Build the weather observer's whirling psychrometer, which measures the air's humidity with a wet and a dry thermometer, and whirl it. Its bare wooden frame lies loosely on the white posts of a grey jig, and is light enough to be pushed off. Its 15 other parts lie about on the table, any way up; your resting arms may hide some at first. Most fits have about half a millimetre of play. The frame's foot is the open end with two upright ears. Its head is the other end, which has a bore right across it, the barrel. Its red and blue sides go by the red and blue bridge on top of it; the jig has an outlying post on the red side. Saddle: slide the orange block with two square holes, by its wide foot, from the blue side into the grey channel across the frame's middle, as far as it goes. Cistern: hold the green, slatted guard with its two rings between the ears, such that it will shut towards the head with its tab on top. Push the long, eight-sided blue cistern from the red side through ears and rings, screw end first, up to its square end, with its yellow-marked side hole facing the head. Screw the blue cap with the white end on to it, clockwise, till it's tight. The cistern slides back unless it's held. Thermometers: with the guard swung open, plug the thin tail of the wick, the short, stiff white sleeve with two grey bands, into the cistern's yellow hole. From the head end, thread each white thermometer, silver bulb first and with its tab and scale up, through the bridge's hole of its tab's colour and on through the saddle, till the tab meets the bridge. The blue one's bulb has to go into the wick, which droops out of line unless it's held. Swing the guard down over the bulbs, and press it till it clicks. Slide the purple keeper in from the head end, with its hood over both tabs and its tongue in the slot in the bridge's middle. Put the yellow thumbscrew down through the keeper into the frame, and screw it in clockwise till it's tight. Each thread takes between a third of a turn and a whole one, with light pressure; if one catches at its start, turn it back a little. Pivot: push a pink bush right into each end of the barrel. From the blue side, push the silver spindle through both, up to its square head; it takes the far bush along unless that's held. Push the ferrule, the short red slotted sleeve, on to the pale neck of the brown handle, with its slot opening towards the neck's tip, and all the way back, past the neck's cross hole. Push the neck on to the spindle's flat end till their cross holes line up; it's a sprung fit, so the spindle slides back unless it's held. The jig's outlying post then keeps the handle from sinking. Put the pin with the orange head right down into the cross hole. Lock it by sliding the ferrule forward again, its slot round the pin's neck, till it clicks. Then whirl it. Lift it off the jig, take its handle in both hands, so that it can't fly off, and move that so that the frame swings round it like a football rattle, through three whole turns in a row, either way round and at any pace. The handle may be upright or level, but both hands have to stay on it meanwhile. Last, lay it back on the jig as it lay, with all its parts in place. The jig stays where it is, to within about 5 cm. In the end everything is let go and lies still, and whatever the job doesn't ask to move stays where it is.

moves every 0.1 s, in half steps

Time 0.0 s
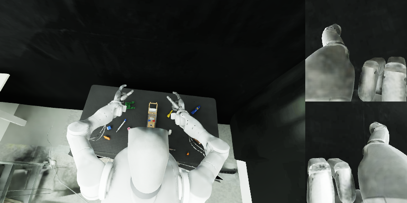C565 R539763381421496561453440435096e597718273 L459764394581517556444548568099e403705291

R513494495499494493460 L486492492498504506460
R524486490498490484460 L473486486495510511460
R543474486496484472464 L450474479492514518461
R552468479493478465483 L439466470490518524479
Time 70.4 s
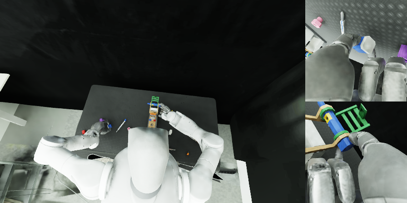C565 R520784371428505570502400509022e590717280 L419802330547587516457507590022e381692270

L589456562484518497490
L600464571481522499490
L608466574482522497490
L608468574480522496490
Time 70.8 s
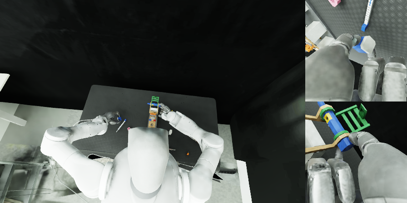C565 R520784371428505570502400509022e590717280 L438795343549587498469519593022e386690278

L609468572480522496490
L609468570480522496490
L611468571480524496490
L612468569480524496490
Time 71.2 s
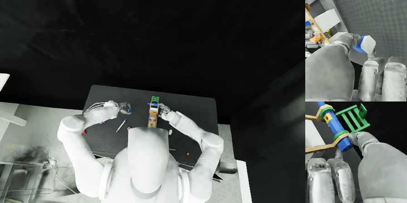C565 R520784371428505570502400509022e590717280 L462788360548584474487536592022e403691295

L612468569480522496490
L612470569480522496490
L601480554484520497490
L588492539486516496490
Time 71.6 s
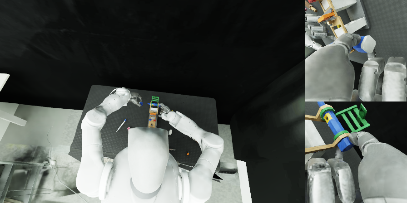C565 R520784371428505570502400509022e590717280 L482783374545578457500549587022e427697305

L555508519493508497490
L536520498
L512514498
L506504496
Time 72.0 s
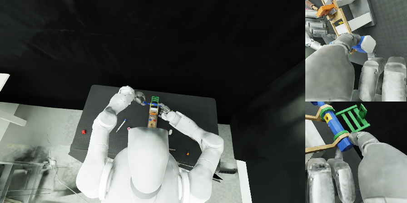C565 R520784371428505570502400509022e590717280 L488785375545577454503550586022e439702305

hold
hold
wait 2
L501496503
L502494505502500496490
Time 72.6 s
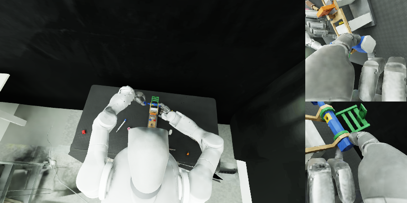C565 R520784371428505570502400509022e590717280 L488785375545577454503550586022e438702305

L501496503
hold
hold
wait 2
L507500499
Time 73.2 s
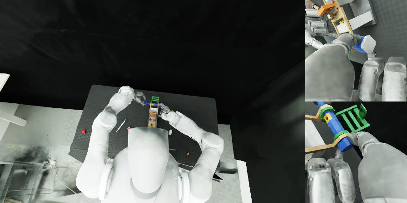C565 R520784371428505570502400509022e590717280 L489784375546576454504550587022e438702305

L513500499
L509500499
hold
hold
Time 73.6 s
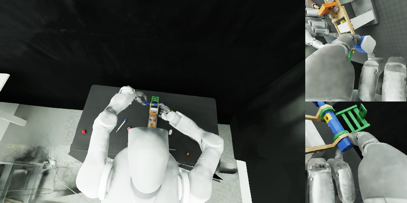C565 R520784371428505570502400509022e590717280 L490784375546576454504550587022e439702306

hold
L505500498
L510500498
L512500498500498500490
L513500499
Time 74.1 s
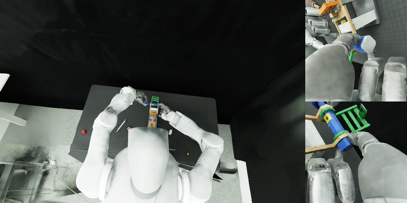C565 R520784371428505570502400509022e590717280 L492785375546576454503550587022e439702306

L507498499
hold
hold
hold
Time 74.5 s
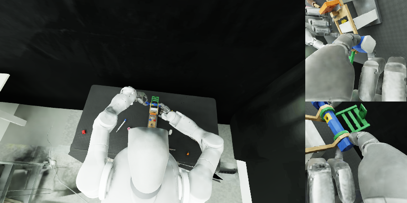C565 R520784371428505570502400509022e590717280 L493784374546576455503550587022e439702306

hold
L504500502
L506500500
L510500498
L509500499
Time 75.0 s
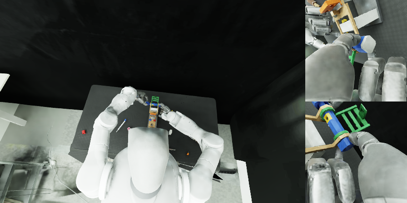C565 R520784371428505570502400509022e590717280 L494784375546576455503550587022e440702306

L504500500
hold
hold
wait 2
L503500499
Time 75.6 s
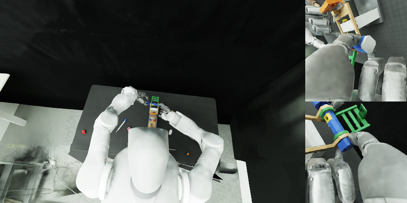C565 R520784371428505570502400509022e590717280 L494784374546576454503550587022e440702306

L507500499
L509500499
L511500500
L506500500
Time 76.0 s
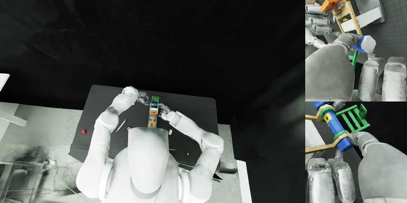C565 R520784371428505570502400509022e590717280 L496784374546576455503550587022e440702306

hold
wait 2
L501500498514500497490
L501500498528500496490
L497498501541498496490
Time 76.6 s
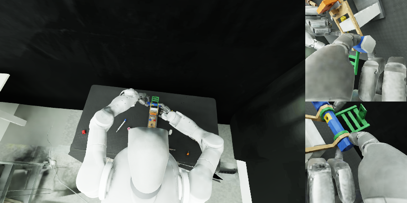C565 R520784371429505570501400509022e590717280 L496785374548581467503536593022e433699306

L497500501551498493490
L498498499553500492490
L498500499555500493490
L498500499557500494490
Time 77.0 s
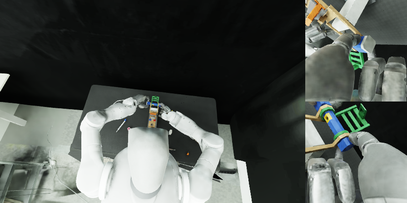C565 R520784371429505570502400508022e590717280 L496784374552585502504495600022e424699303

L499502497557500494490
L501502498555500493490
L501502498555500493490
L502502496555500493490
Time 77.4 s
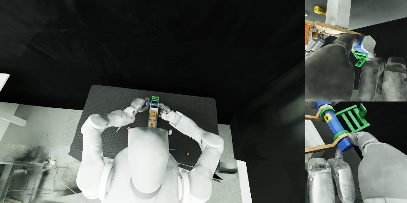C565 R520784371428505570502400509022e590717280 L496785374556574537503454589022e424707300

L503502497555500493490
L503504497553500492490
L497506497556498491490e520668370
L492508494536498496490e526618402
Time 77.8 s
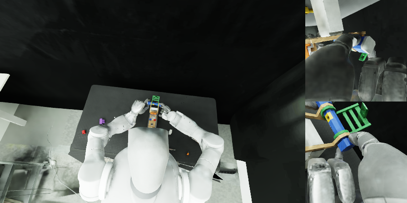C565 R521784372429505570501400508022e590717280 L498783376560555558499428569022e426725290

R497502497 L487516490522498500490e520570437
R495502496 L489516491506498500490e509528473
L498510495
L501504498
